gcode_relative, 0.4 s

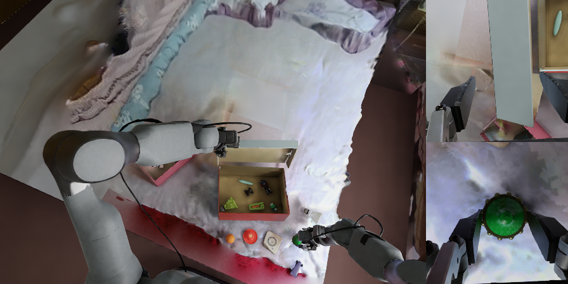R 385 -283 13, -9 29 -95, 97 26 -1, 48. L 567 156 345, 44 -9 -89, -86 -33 -39, 65. Camera 120 29 1289, 41 17 -90, 38 -93 0

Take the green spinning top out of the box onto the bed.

T1 G91 G1 X-0.2 Y-0.1 Z-0.2 A0.0 B0.0 C0.0 S31.4
T2 G91 G1 X0.0 Y0.0 Z0.0 A0.0 B0.0 C0.0 S64.0
